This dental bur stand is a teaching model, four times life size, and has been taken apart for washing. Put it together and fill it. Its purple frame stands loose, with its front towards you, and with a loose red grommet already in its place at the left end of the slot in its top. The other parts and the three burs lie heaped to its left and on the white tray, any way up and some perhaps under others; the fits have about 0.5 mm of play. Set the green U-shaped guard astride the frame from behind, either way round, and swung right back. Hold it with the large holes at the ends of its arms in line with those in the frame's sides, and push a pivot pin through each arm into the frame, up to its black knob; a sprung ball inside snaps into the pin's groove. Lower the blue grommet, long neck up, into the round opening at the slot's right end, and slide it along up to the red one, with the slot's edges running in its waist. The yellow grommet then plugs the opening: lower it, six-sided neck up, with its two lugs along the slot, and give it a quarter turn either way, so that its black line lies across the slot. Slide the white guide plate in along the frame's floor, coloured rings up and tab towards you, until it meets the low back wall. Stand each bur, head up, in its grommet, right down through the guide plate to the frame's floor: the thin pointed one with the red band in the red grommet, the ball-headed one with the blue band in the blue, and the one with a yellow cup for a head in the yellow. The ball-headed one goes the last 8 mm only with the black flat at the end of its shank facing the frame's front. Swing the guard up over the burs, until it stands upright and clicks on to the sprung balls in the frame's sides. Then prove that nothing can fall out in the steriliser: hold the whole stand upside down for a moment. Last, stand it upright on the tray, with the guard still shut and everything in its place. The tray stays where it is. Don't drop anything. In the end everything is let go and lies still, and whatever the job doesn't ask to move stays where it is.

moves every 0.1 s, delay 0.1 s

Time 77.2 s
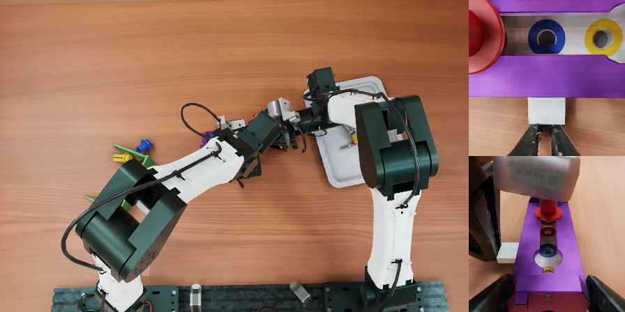C571 R504715336405527486485499599048 L494722320494597525599502514006

R500500499500500500519 L506458484499500497500
R500500499500500500517 L495465492496503499519
L481476499491507502519
R505499501 L464486501485512505509
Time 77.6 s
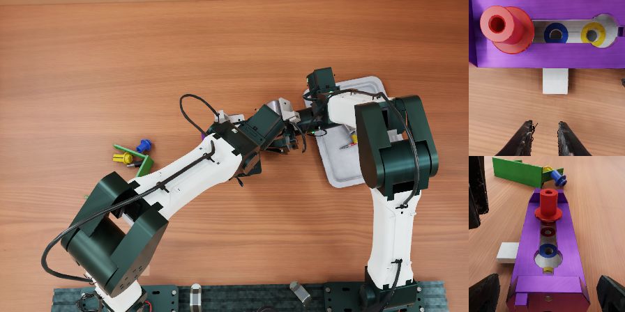C571 R504715336405527486485499599065 L491710319490597523599507513025

R510498502 L456490503481515506500
R512497505 L455494500478519504500
R515497510506501501500 L456499497475522502500
R522497510506501501500 L456503492473523498500
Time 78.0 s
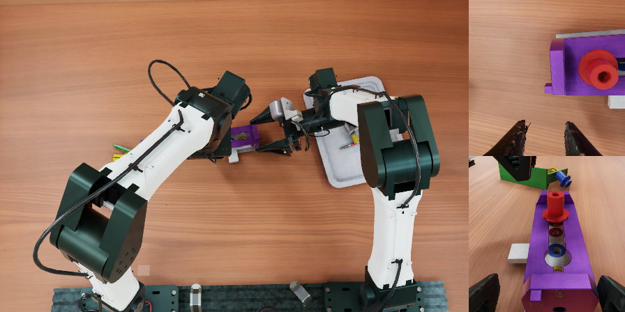C571 R506714334405527484484503599065 L475705324484598510599516504025

R528497508504500500500 L457504489472523495500
R529494512500506498464 L459504485473523491500
R527496513498513496464 L461505484473523487500
R529493509484522492482 L466507482475521484500
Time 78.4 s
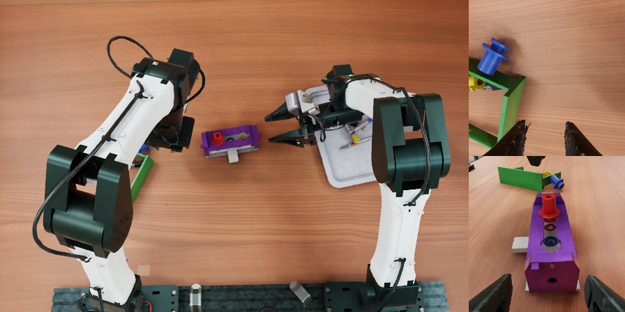C571 R514710337404527488488502599039 L455704324482598487597516483025

R533483504469529490500 L472509482478520482500
R537480506460535489500 L483509481482516482500
R539486507456538490500 L491508483485514483500
R540495506454540490500 L502505486489509487500
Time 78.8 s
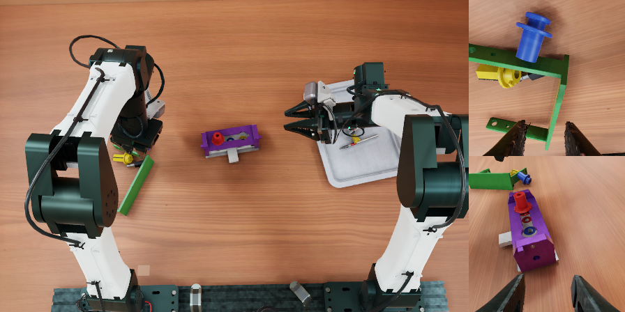C571 R524704340407536509516517597030 L441706321489595470594501467025

R540500506454541489500 L509504488493506490500
R541502507457541489500 L514503489495503492500
R543503508459542488500 L514503489495501492500
R544505507461542488500 L514503489495500493500
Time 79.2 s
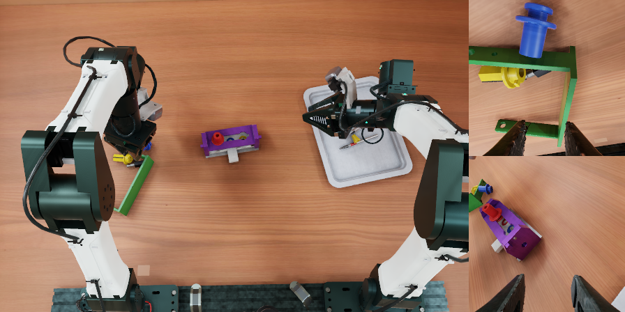C571 R535701342419553524553549570030 L439707320490594467592496461025

R546505510463542487500 L514503489495499493500
R547503514466542486500 L512503490495499494500
R548500517469542485500 L509503492496499496500
R549502516469542484500 L505503493497499498500
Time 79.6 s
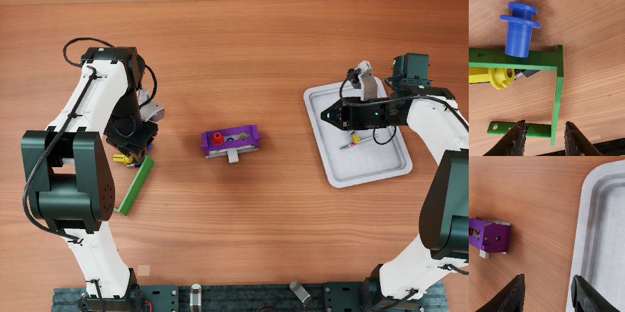C571 R547702342437573526578559521030 L441707319495594466592491461025

R550505516469542484500 L503503494
R551512516468542484500 L501502495
R551521512467542484500 L500501497
R551524511467541483500
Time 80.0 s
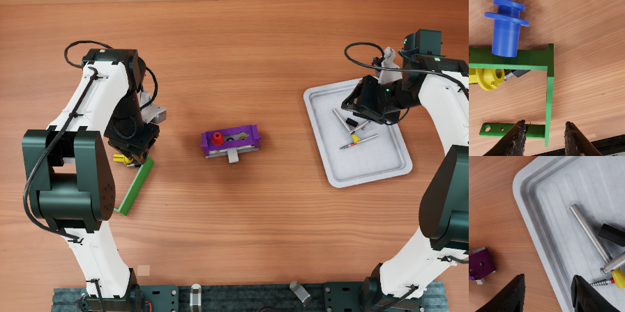C571 R558701345457589518584546472030 L442707318497593464592488462025

R551523511468541483500
R547523511473537484500
R543524509476533484500
R534522506481526487500
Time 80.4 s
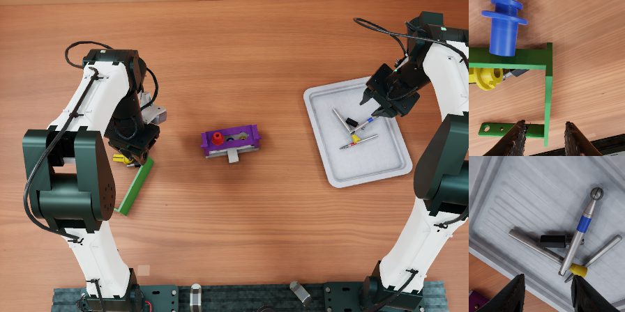C571 R570706348473596499571519432030 L443707318497593464592488462025

R528520506486520489500
R520515503491513491500
R516512502495509493500
R512509501497505495500
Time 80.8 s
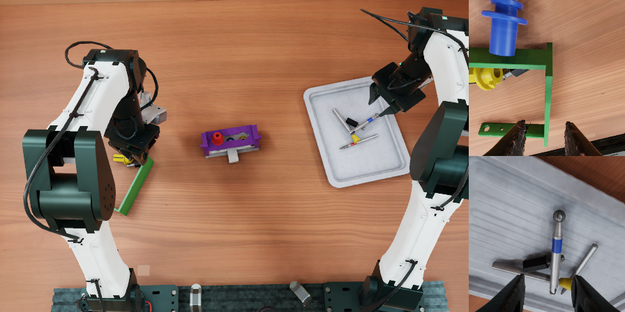C571 R575709349479597490559504420030 L443707318497593464592488462025

R510509501497504496500
R510509501498503496500
R510509501498503496500
R508508501498502497500
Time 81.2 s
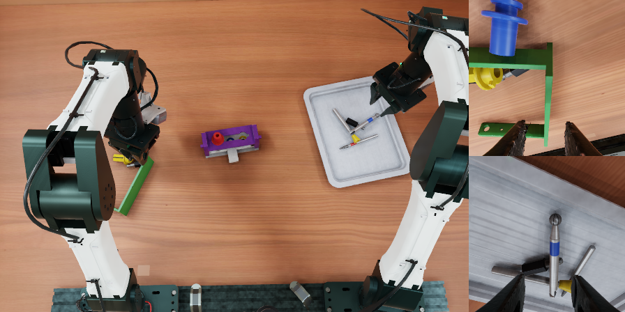C571 R576709349481598489557502418030 L443707318497593464592488462025

R506506501
R503503501
hold
hold
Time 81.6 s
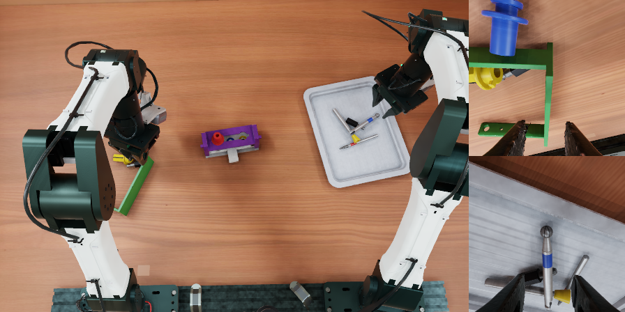C571 R578711349483598488556499417030 L443707318497593464592488462025

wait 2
R495506500500498501500
R492513500500496501500
R490518498499496502500
R489522493497496502500
R490520490496496502500
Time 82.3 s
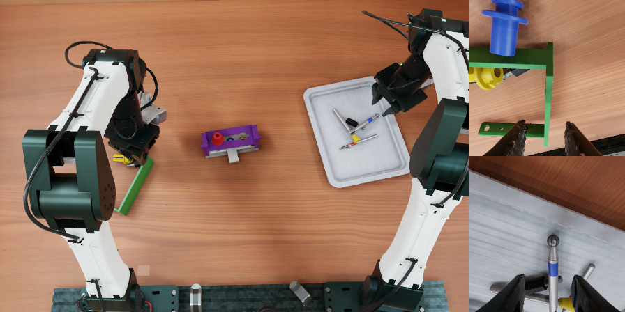C571 R579713351483598491556501417030 L442707318497593464592488462025

R490518490497497502500
R490516492497497502500
R489516492497497502500
R489513493497497502500
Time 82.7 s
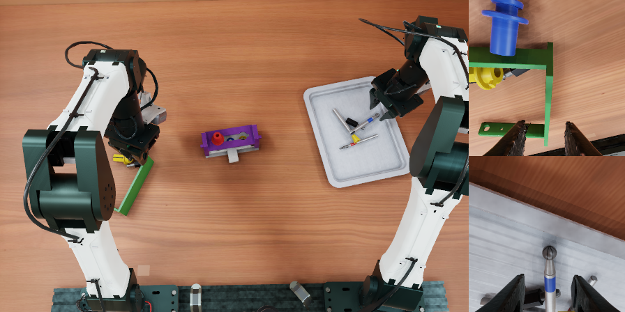C571 R578717350483598490556501417030 L442707318497593464592488462025

R489514491497497502500
R488515491497497502500
R488516491497497502500
R488513492497497502500
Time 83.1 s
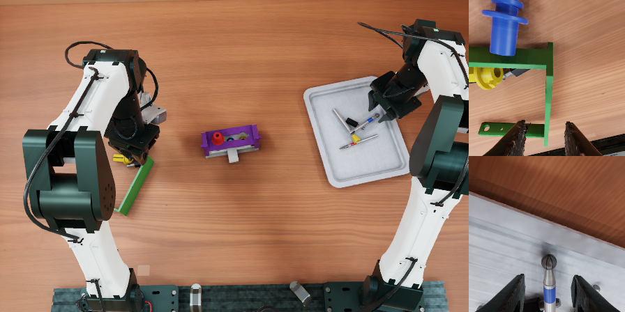C571 R578720350483598490556501417030 L442707318497593464592488462025

R488511492497497502500
R489509492497497502500
R489508492497497502500
R489508492497497502500
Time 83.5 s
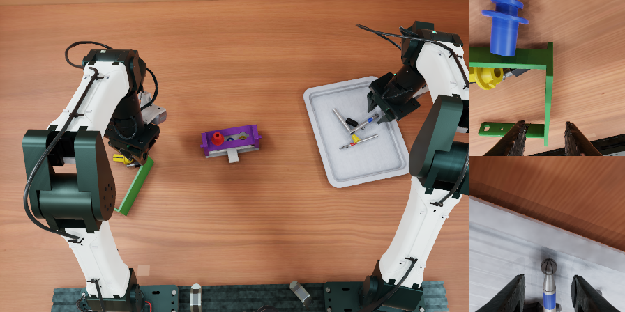C571 R578720350483598490556501417030 L442707318497593464592488462025

R489508492497497502500
R491506495498497502500
R495503497
R497502499
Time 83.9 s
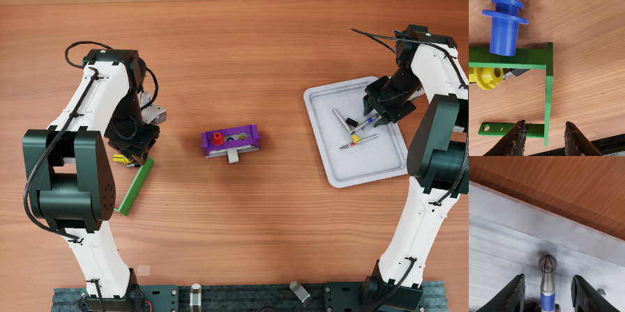C571 R576722348483598487557499418030 L442707318497593464592488462025

hold
hold
hold
hold
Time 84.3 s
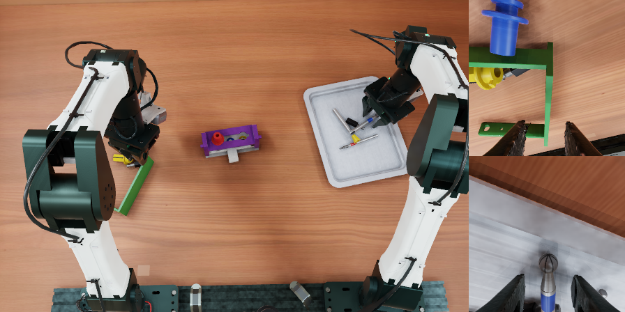C571 R576722348482598487558500419030 L442707318497593464592488462025

R500500500500500500470
R500500500500500500470
R500500500500500500491
R500500500500500500493
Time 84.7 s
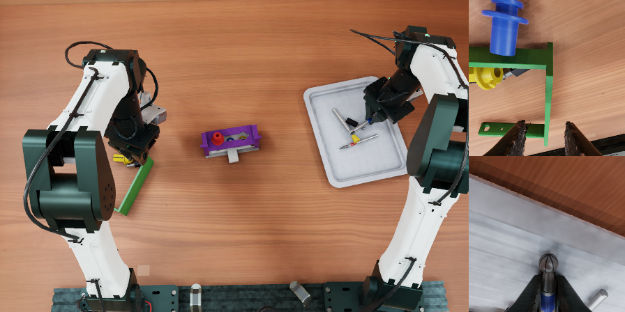C571 R576722348482598487558500419008 L442707318497593464592488462025

R500500500500500500493
R500500500500500500493
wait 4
R500496499
R500491499
R501479499
R501467500
R500458503504492500493
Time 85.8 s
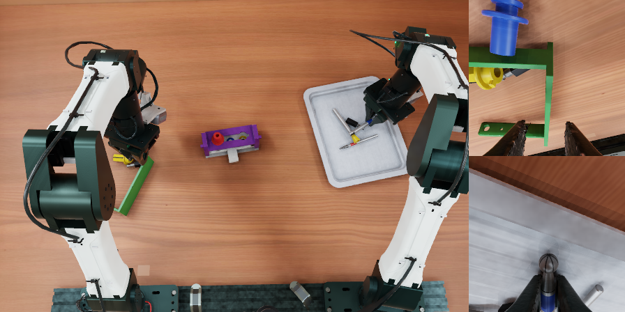C571 R575722346481597484558497419008 L442707318497593463592488462025

R500452508509485499493
R497456506513472500493
R496459504517462500493
R496464500517455500493
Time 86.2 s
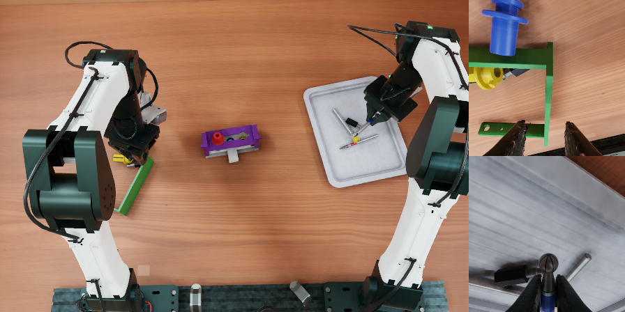C571 R574715345482597482571500430008 L442707318497593463592488462025

R496471493515451500493
R497477490513450499493
R497480489513449499493
R498480489513448498493
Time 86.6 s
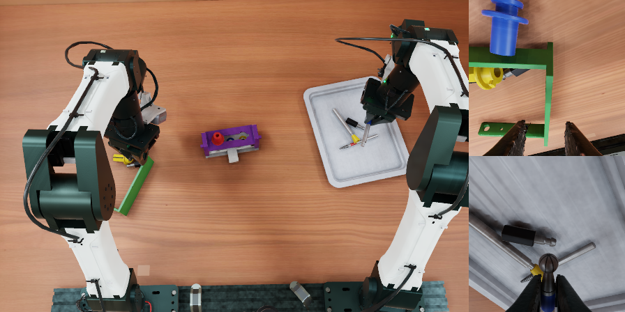C571 R571711341485598485595510469008 L442707318497593463592488462025

R498480489513448498493
R498482488512448498493
R498484488512448498493
R498486488511448498493
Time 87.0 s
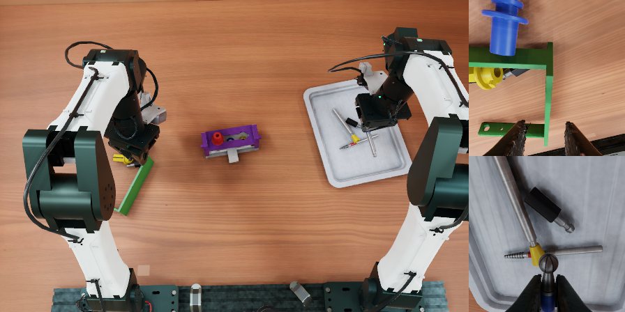C571 R568711337490599488597512520008 L442707318497593463592488462025

R498487487510448497493
R498489487510448497493
R498491486510448497493
R499492486509448497493
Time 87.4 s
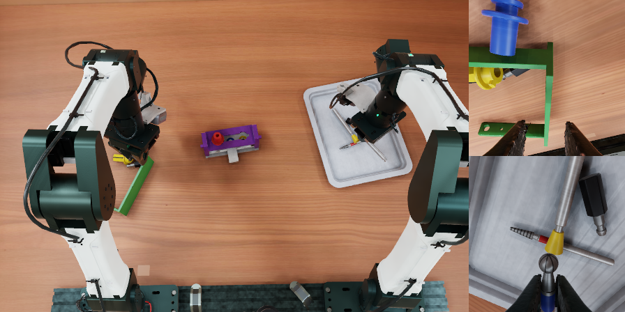C571 R567712331495599491574510566008 L442707318497593463592488462025

R499494485508447497493
R500496486508449496493
R500497486507451496493
R501498489506458496493
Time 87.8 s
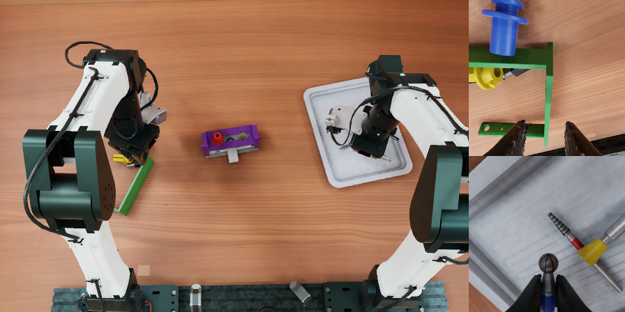C571 R566715326499600495533505594008 L442707318497593463592488462025

R501500492506464497493
R502504496505475497493
R502507498504483498493
R503508501504490498493
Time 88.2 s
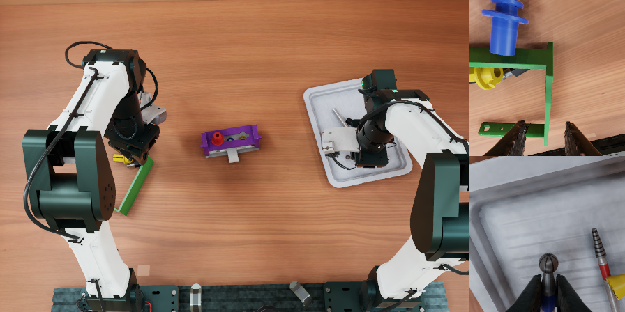C571 R565719322501600498499502600008 L442707318497593463592488462025

R503510501503495498493
R503506500501498498493
R503502499
R502499499
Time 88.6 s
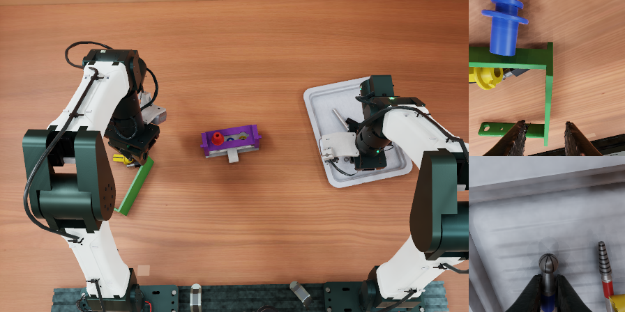C571 R565723323501600500493500600008 L442707318497593463592488462025

R502498500
R502498500
R502498500
R502498500
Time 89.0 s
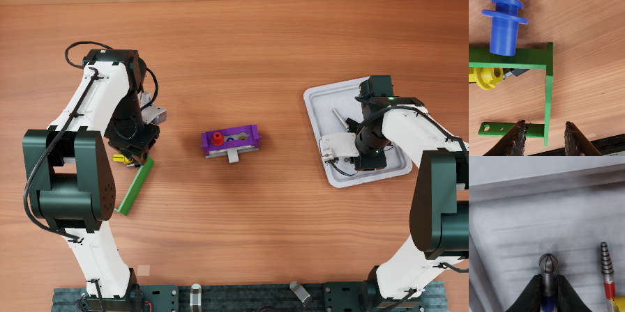C571 R565723323502600500493500600008 L442707318497593463592488462025

hold
hold
hold
hold
R500499500501500500517
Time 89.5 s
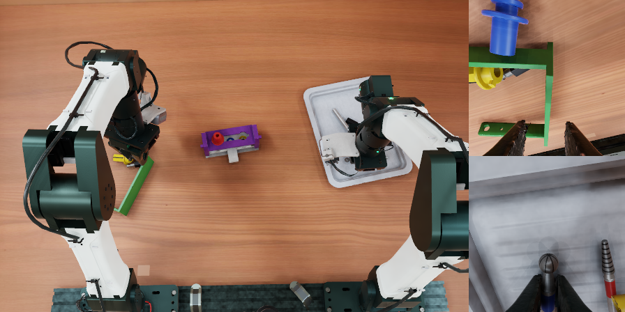C571 R566723323503600500493500600008 L442707318497593463592488462025

R500499500501500500517
R500498500501500500512
R500498501
R500498501
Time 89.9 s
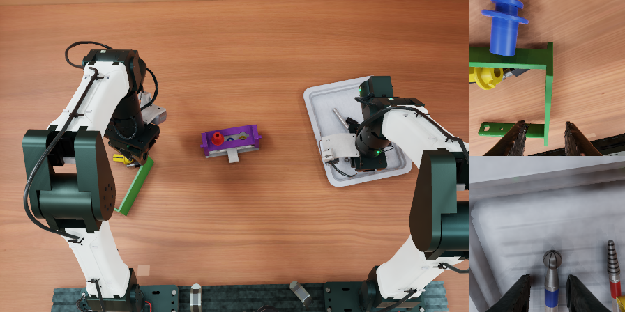C571 R566723322503600500493500600023 L442707318497593463592488462025

R500498501
hold
R500498501
R500494501
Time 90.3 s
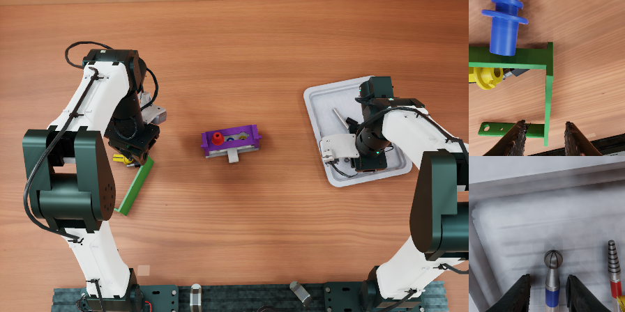C571 R566723322503600500493500600023 L442707318497593463592488462025

R500491500499500500500
R500488500
R500486502
R500477508
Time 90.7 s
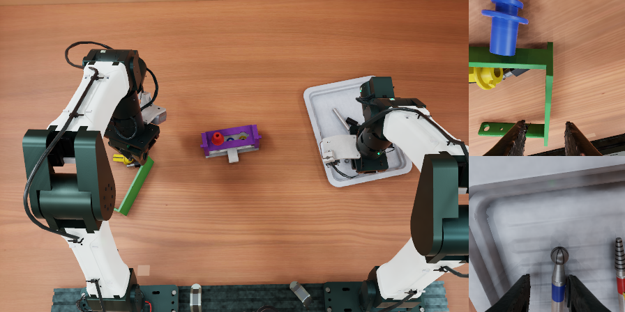C571 R566721320503600498493502600023 L442707318497593463592488462025

R500470510503500500500
R502472518505506505505
R504477524506512509505
R506481531507521517500
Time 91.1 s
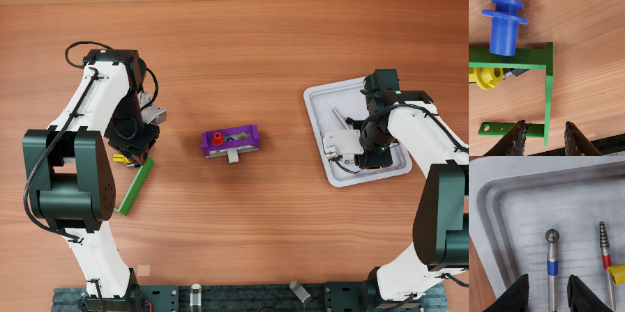C571 R566715322501600500494500600026 L442707318497593463592488462025

R509482535507529523500
R510489538506532527500
R509498537505531529500
R508507532503527528500
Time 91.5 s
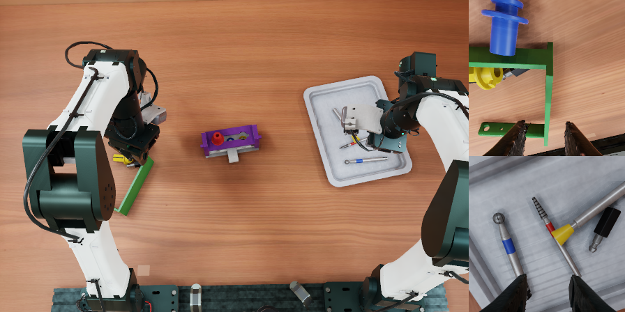C571 R571709332485598511520492598027 L442707318497593463592488462025

R508508529503524526500
R506506525503519522500
R504504521502516518500
R501502515501511513500
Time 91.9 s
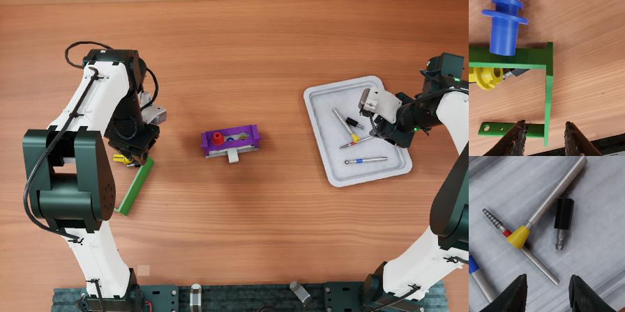C571 R574712338468593520542495590027 L442707318497593463592488462025

R499501512500507509500
R500501509500505507500
R501501508499504505500
R502502508499504505500
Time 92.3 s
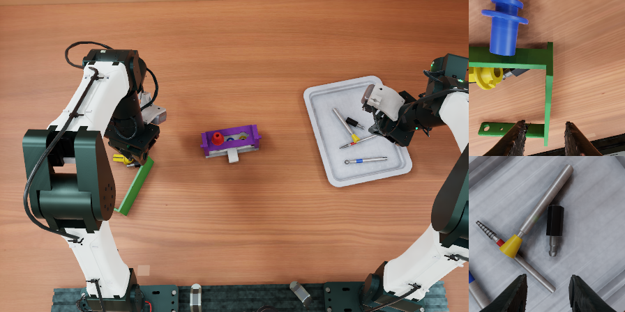C571 R574712340464591523547496588027 L442707318497593463592488462025

R502502508499503504500
R501502505499503504500
R501501503499502503500
hold
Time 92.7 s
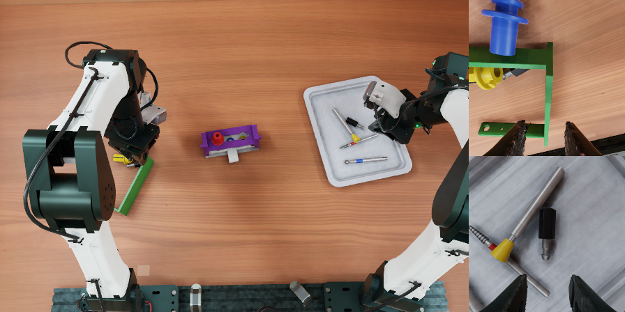C571 R574712342462590523549498587027 L442707318497593463592488462025

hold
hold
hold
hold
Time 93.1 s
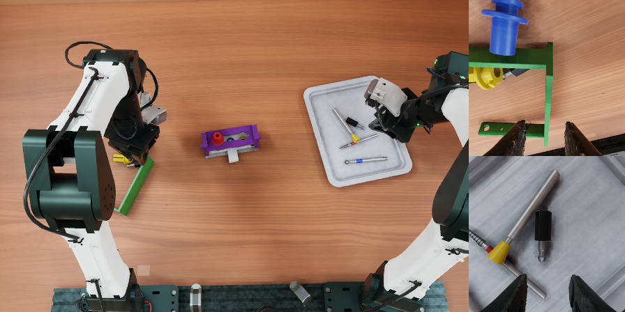C571 R574712342461589524550499587027 L442707318497593463592488462025

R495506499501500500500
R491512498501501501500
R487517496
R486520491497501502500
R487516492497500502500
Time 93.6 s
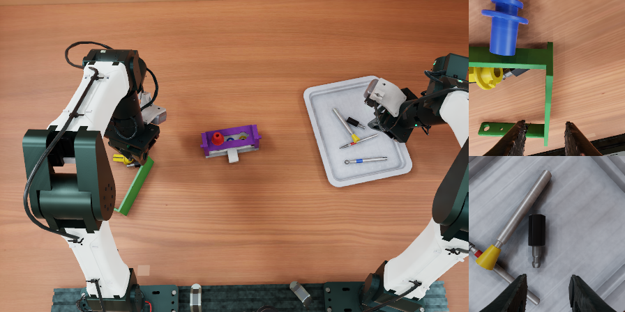C571 R575714344462588527552496585027 L442707318497593463592488462025

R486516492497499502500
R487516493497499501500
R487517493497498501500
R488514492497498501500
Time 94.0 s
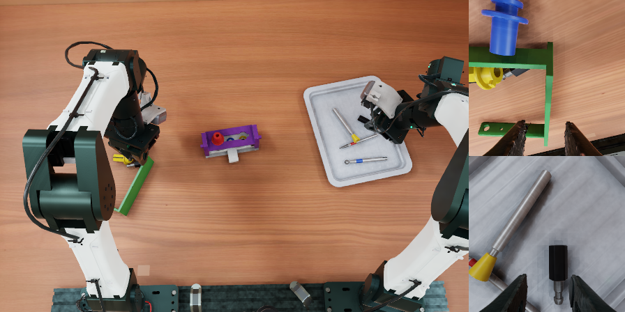C571 R573717345461588528553496585027 L442707318497593463592488462025

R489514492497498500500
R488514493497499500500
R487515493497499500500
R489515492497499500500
